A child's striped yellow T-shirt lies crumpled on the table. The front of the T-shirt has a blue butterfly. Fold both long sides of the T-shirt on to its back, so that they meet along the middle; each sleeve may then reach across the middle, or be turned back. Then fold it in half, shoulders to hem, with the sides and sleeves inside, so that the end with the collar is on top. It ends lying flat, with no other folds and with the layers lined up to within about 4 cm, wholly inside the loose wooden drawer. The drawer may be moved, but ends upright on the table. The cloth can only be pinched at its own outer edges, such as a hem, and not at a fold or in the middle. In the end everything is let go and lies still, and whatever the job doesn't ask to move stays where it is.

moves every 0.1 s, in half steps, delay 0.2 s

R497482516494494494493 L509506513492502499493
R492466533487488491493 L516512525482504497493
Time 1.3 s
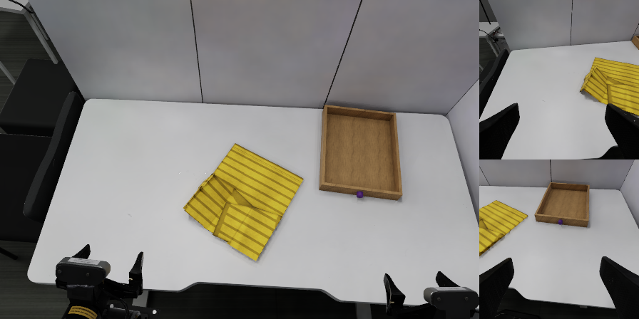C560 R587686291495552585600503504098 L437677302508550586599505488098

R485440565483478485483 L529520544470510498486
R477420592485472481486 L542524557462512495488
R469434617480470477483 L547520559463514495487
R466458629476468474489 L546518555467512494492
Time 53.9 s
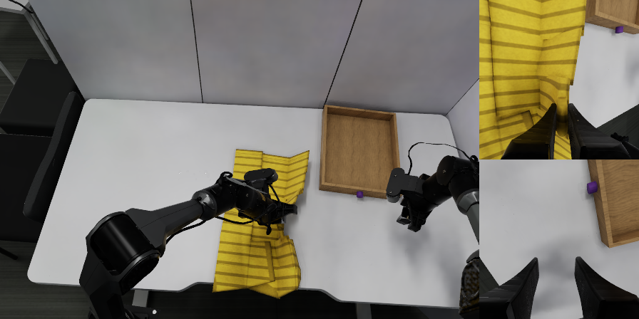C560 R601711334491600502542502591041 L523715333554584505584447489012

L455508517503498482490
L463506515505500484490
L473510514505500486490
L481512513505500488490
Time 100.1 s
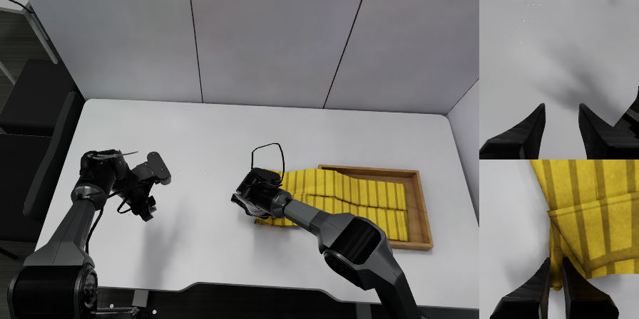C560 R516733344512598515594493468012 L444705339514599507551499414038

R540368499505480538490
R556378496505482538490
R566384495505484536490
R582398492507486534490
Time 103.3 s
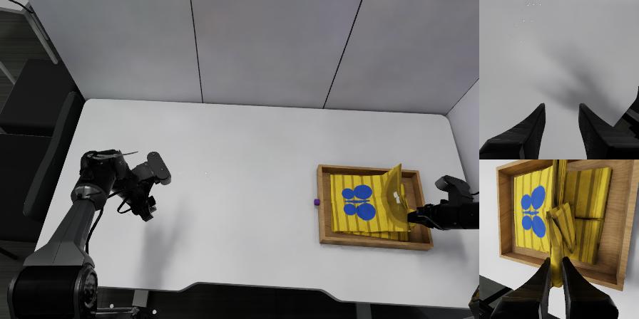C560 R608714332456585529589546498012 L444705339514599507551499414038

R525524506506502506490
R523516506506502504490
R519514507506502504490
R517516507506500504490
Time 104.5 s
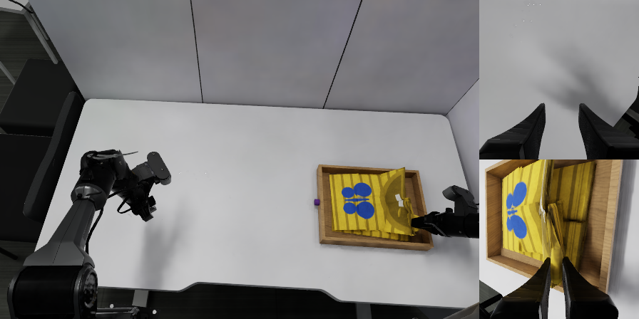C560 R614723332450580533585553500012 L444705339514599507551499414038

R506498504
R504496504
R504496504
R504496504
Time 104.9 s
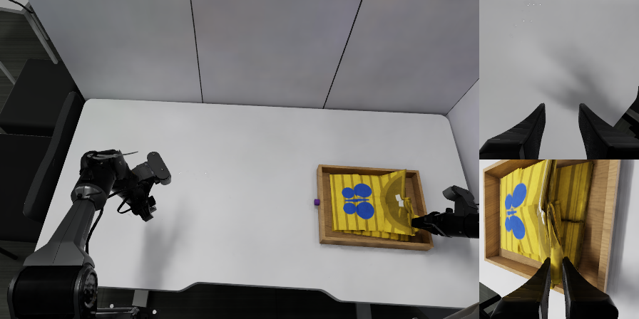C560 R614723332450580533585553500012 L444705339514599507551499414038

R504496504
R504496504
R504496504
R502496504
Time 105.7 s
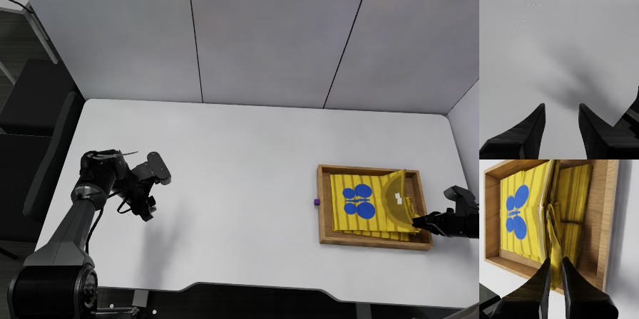C560 R614723332450580534585553500011 L444705339514599507551499414038

hold
hold
hold
hold
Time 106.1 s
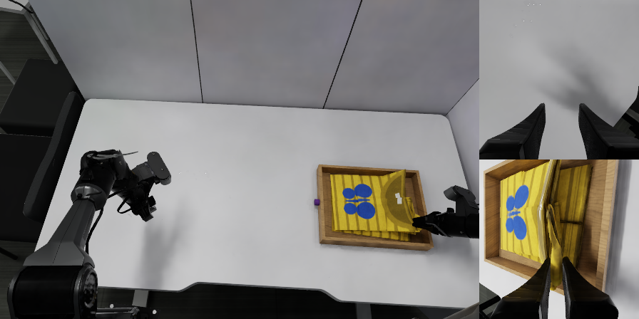C560 R615723333451580534585552500011 L444705339514599507551499414038

hold
hold
hold
hold
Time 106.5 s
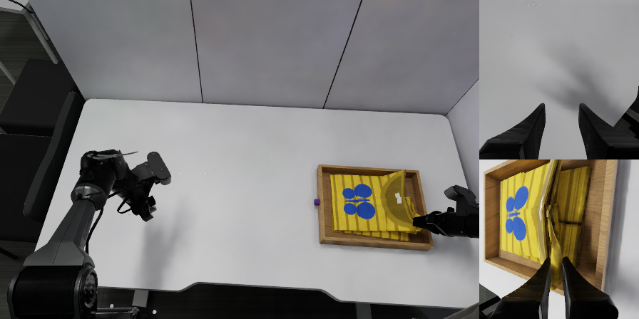C560 R615723333451580534585552500011 L444705339514599507551499414038

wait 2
R498508500
R498516500
R498520500
R500522498
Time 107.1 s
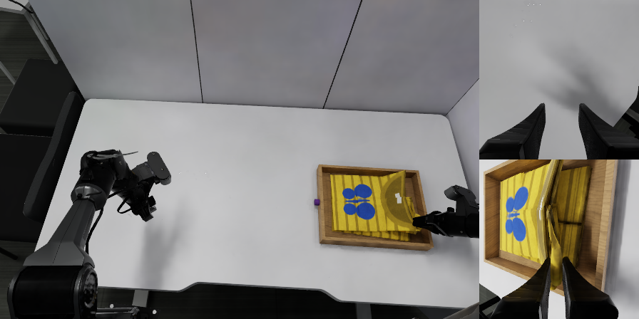C560 R615723333450580534585553501011 L444705339514599507551499414038

R500518498500500500514
R500514496500500500513
R500510496500500498510
R500508496
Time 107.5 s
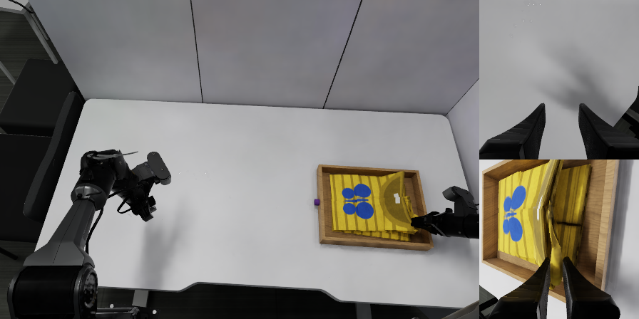C560 R615725333449579535584554501022 L444705339514599507551499414038

R498508496
R498508496
R511486485
R522466476
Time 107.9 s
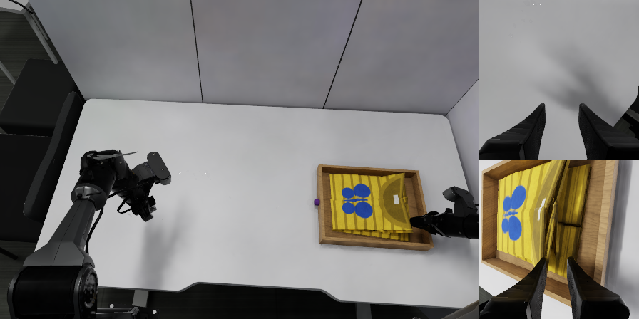C560 R615725333449579535585553502023 L444705339514599507551499414038

R526430476497504490508
R527404480494504478508
R519398492491508467507
R514406503489510461500
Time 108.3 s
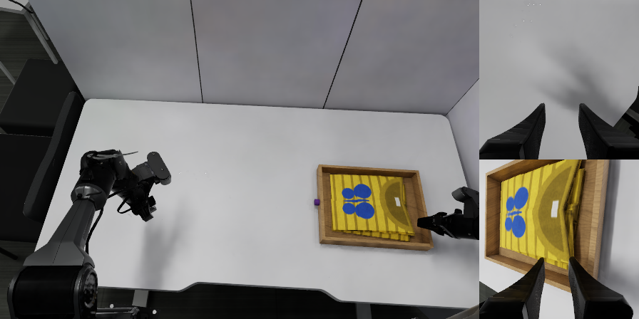C560 R620714331456582536588547499030 L444705339514599507551499414038

R507430512491510465500
R503448516492508469500
R503472510494506480500
R504486506497504488500
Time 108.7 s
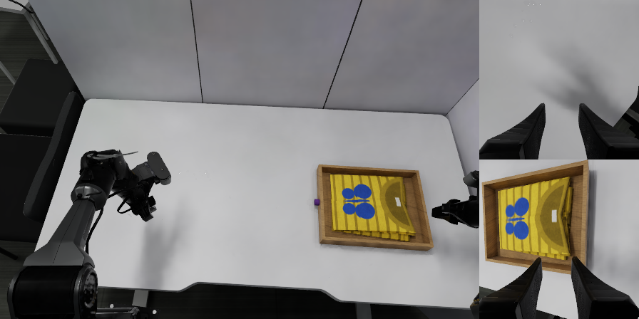C560 R621703332471590533594532494032 L444705339514599507551499414038

R504494504502502494500
R504496504502500494500
R504496504502500494500
R504496502
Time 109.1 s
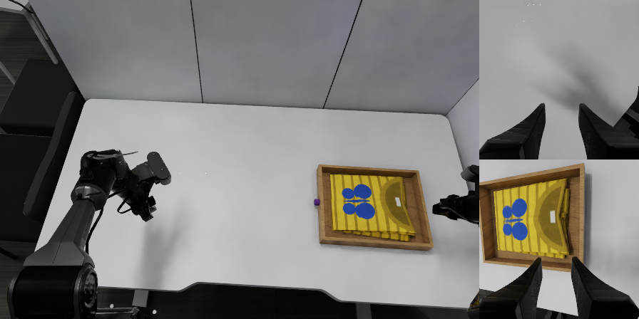C560 R621702333475591531595529492032 L444705339514599507551499414038

R504496502
R504496502
R504496502
R504496502
R502496502
R502496504
R502498504
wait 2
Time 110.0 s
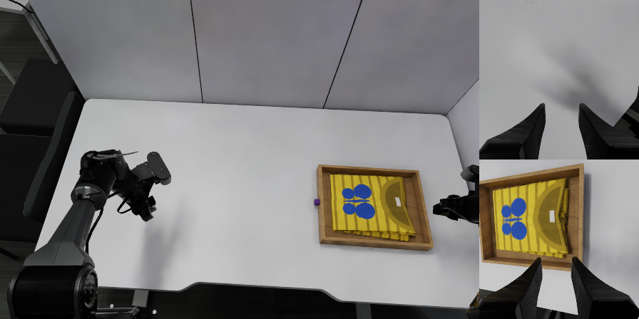C560 R621702332476592531596528492032 L444705339514599507551499414038

hold
hold
hold
hold
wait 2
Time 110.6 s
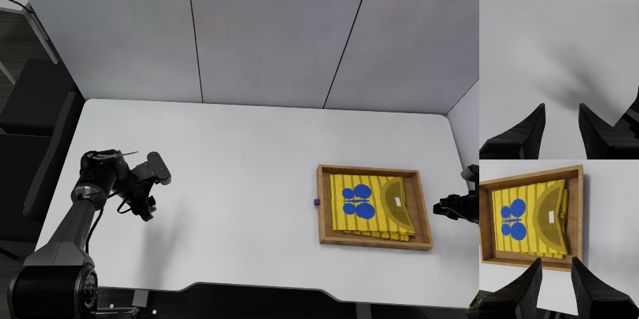C560 R621702333476592532596528492032 L444705339514599507551499414038

hold
hold
hold
hold
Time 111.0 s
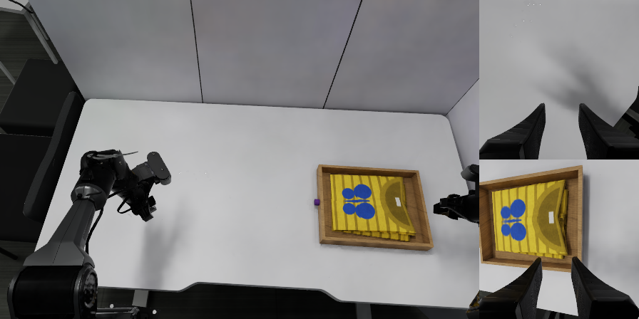C560 R621702333476592532596528492032 L444705339514599507551499414038

hold
hold
hold
hold
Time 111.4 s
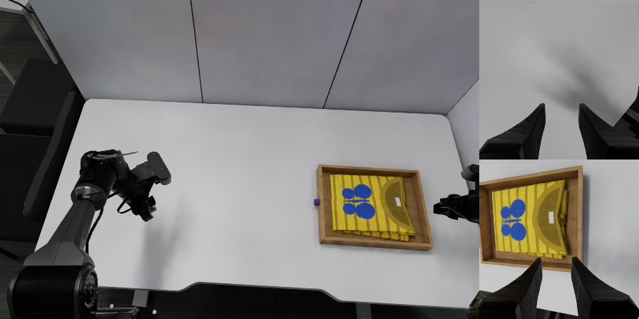C560 R621702333476592532596528492032 L444705339514599507551499414038

done
